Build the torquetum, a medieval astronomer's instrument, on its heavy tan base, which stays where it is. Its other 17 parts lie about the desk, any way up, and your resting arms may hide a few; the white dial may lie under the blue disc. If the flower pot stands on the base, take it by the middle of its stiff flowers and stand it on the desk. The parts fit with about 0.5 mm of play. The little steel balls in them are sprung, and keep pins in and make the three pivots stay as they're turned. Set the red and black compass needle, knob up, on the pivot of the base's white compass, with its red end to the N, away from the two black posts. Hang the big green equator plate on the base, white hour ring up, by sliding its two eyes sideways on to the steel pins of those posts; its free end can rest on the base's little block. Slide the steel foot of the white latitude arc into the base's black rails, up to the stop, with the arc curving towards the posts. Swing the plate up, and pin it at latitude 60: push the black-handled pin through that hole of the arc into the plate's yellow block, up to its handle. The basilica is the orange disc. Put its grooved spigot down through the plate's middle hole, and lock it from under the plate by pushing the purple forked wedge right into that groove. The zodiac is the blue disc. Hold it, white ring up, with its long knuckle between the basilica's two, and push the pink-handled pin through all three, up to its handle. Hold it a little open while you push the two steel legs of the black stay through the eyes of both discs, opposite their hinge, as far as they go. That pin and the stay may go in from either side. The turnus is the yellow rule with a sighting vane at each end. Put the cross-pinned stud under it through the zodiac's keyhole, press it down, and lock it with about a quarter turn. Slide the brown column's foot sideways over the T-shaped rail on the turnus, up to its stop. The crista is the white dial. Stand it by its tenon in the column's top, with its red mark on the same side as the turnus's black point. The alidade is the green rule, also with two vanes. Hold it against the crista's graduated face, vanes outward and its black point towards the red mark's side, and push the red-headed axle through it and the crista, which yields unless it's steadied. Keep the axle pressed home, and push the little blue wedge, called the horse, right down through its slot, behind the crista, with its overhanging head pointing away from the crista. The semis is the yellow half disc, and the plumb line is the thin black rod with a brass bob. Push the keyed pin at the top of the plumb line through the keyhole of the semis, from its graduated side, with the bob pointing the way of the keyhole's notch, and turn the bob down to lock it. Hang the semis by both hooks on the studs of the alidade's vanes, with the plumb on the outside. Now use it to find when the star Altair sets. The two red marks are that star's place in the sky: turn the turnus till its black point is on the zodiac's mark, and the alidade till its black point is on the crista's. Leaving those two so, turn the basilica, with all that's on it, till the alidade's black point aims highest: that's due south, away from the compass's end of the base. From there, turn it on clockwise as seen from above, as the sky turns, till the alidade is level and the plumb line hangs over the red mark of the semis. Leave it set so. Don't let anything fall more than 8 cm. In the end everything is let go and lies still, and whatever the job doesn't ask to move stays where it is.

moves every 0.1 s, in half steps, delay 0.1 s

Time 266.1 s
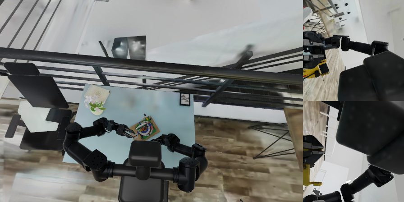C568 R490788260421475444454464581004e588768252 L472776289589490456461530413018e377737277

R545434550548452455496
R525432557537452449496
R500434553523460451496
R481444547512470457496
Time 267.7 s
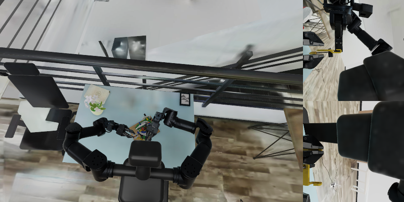C568 R494771275461529413408486537004e589743282 L472776289589490456461530413018e377737277

L538494482
L536496481
L530496483
L527496486
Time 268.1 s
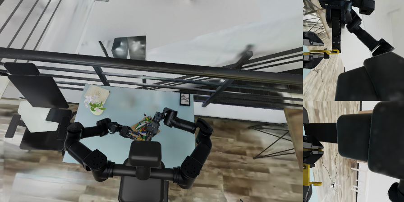C568 R494771275461529413408486537004e589743282 L479776286589489456461529413018e379738278

L514498493500500500481
L505498496500500500481
L500500500500500500490
hold
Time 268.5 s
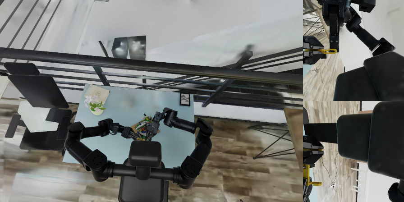C568 R494771275461529413408486536004e589743282 L482775284589489456460530413004e379738279

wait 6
R499500498500500500514
R499500498500500500510
R502500499500500500508
hold
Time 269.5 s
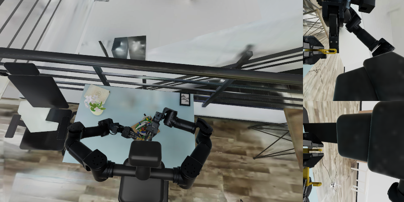C568 R494771275461529413408486537013e589743282 L482775284589489456461530413004e379738278

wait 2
R507496513 L503502501497488497496
R511492526 L508502504494476494496
R515488537 L504528499485458488496
R514486540 L502550495481446483496
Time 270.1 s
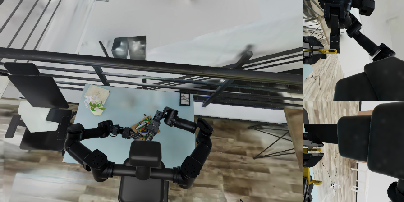C568 R496770278461528412408486536013e589742282 L483776286594484469474529408004e379741276

R512500547513506495500 L501578491474438482496
R509512556526510489500e508460516 L508584497474432480496
R516528586549520482500e520442514 L513578506472436482496
R523542611568526476500 L517564517473442484496
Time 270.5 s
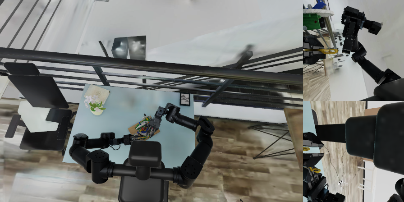C568 R498772288458542419409486540013e590738284 L484789287594470516521514403004e382755265

R526526609565524479500 L519534529481458488496
R524510598554518485500 L522516532487472492496e524534466
R519500572537512491500 L508504533495486498496e510514486
R514496550526508495500 L494500524
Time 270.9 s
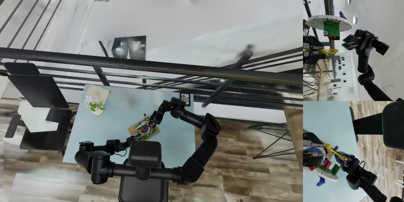C568 R503778308456575450413480546013e594728285 L488795293583467544547500412005e389765257

R507496525512504498500 L490500514
R503496508 L494500506
hold
hold
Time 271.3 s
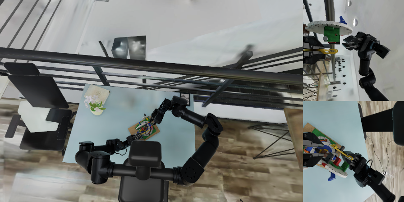C568 R504778312456579458414478546013e595726285 L487795296583467545548500412005e389766257

L498502501500498500496
L498502501500496500496
L499500503500494500496
L501500502500494500496
L501498502500494500496
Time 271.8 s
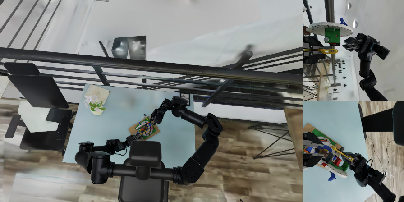C568 R504778312456579458414478547013e595726285 L487795296581467548551500414005e389766256

L501500502498494501496
L499500503497494499496
L499500503500494500496
L499500503500494500496
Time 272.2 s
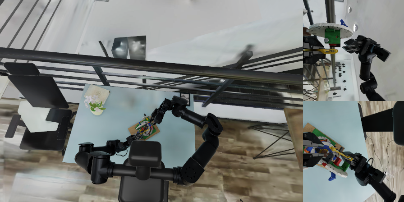C568 R504778313456579458414478547013e595726285 L487795297580468551554499416005e389766255

L499498503500494500496
hold
hold
L498500505
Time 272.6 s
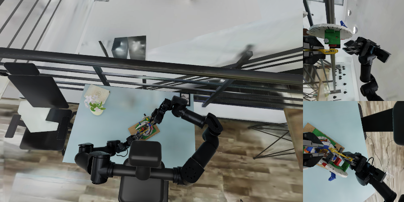C568 R504778313456579458414478547013e595726285 L486795297578468554557499418005e388766254

L496500508
L494500508
L494500506
L492500503
